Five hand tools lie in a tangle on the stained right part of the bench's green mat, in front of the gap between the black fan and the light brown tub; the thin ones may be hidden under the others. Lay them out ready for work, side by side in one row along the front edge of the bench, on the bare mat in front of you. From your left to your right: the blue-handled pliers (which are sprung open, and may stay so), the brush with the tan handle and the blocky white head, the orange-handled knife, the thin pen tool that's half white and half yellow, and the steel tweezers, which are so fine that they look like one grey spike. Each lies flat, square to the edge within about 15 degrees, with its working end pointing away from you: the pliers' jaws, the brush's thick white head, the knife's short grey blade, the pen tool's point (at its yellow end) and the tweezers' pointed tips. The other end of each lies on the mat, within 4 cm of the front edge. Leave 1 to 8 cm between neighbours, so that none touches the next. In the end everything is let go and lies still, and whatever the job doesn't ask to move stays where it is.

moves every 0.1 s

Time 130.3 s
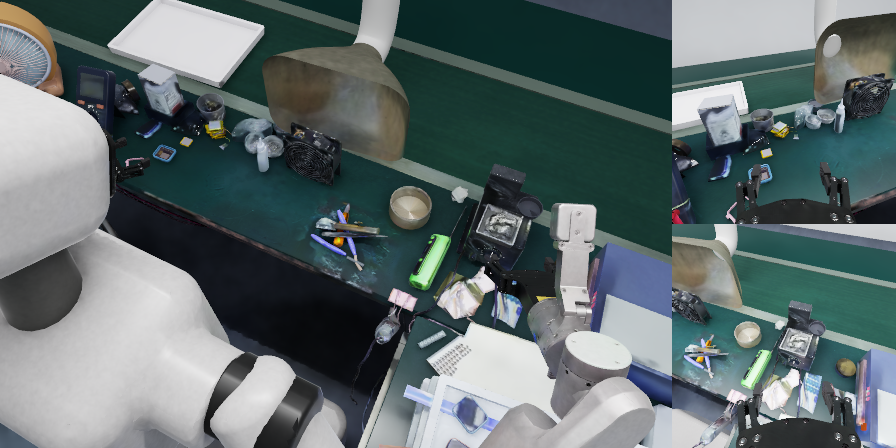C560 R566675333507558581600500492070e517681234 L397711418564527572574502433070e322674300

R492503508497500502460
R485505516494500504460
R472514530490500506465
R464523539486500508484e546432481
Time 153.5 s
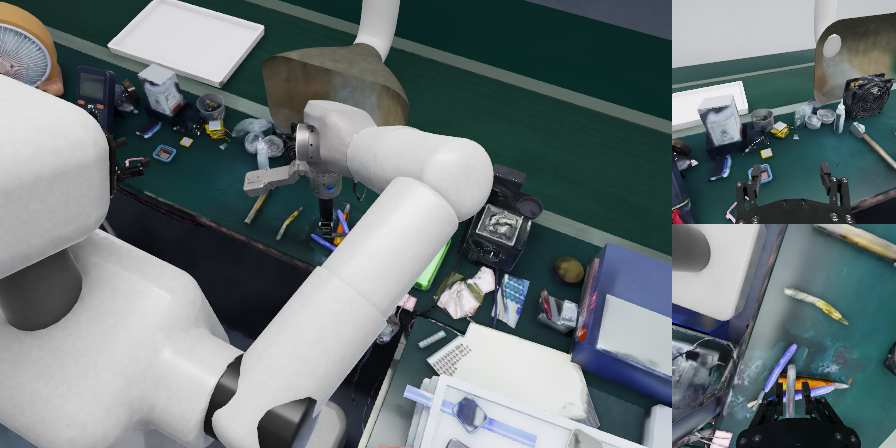C560 R495732382499600501508499600021e526618327 L397711418564527572574502433070e322674300

R498510500
R498511499e503515500
R499511499e505517499
R498512498
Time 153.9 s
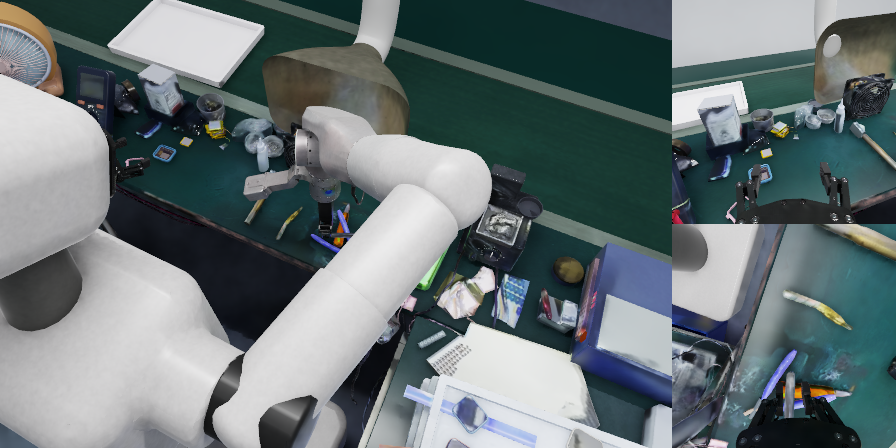C560 R494735383500600501507499600021e527622328 L397711418564527572574502433070e322674300

R499512498
R500511499
R500511499
R500507499
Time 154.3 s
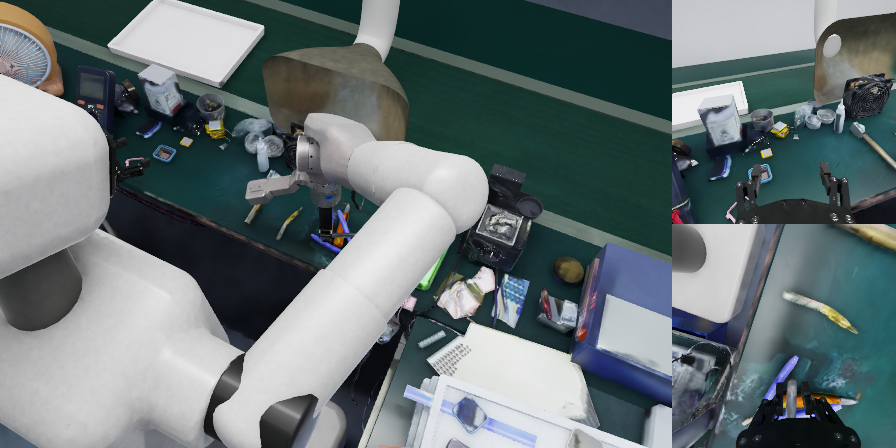C560 R494739383499600501508499600021e527625328 L397711418564527572574502433070e322674300

R499503499e502507499
Re502506498
R500502498
R501501499
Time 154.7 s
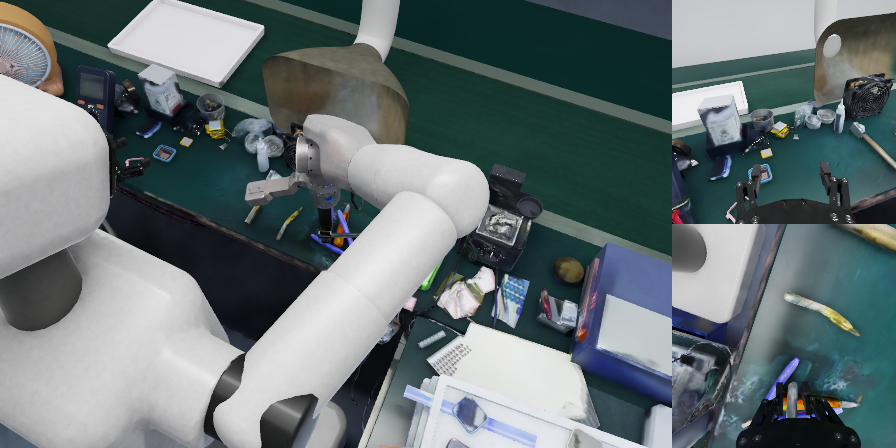C560 R494740382499600501507499600021e527627328 L397711418564527572574502433070e322674300

hold
hold
R500500499500500500479
R500500499500500500479
R500500500500500500489
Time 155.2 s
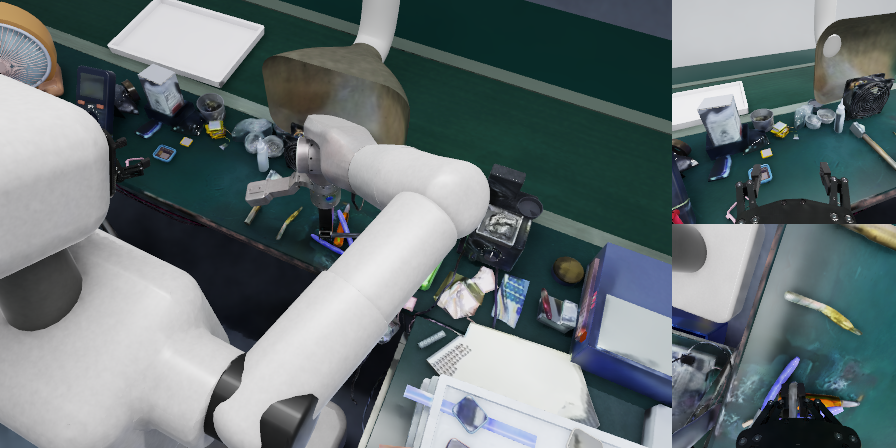C560 R494740382500600501507499600010e527626328 L397711418564527572574502433070e322674300

R500500500500500500491
R500500500500500500491
R500500500500500500491
R500494500
R500487500
R500477501
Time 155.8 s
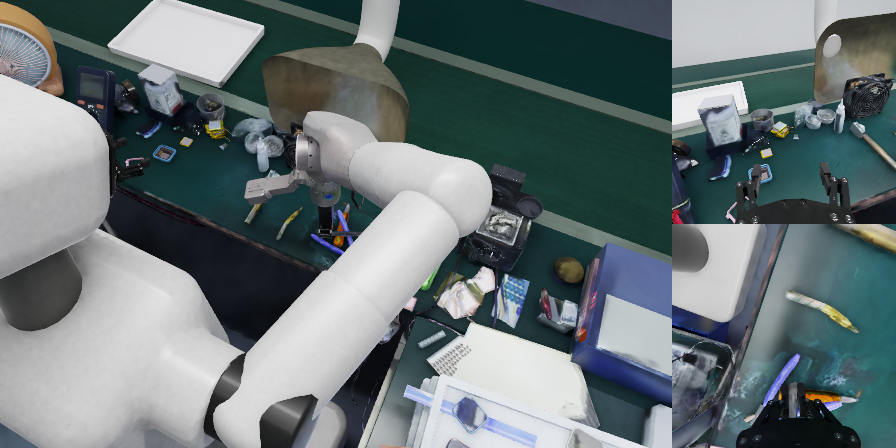C560 R494736382500600500507500600010e528625327 L397711418564527572574502433070e322674300

R500471501
R500474502
R501480502e505492494
R501489501e504498496
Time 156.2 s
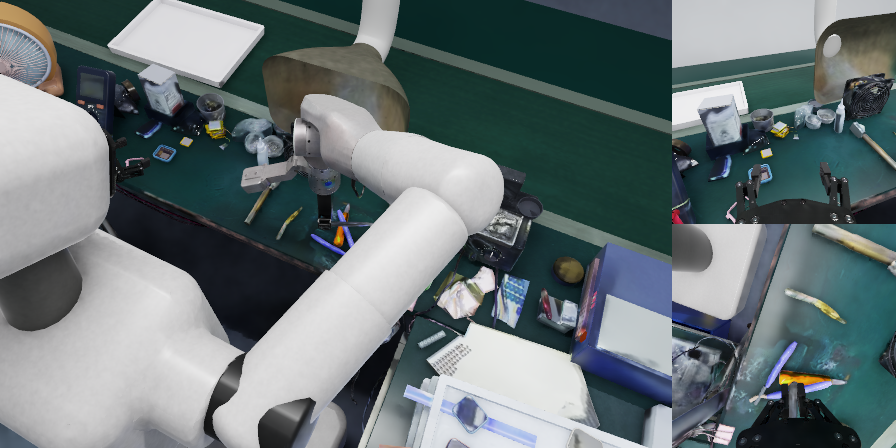C560 R494728382500600500507500600010e529620325 L397711418564527572574502433070e322674300

R500496501
hold
hold
R496494500500492500491
R492488499500484500491
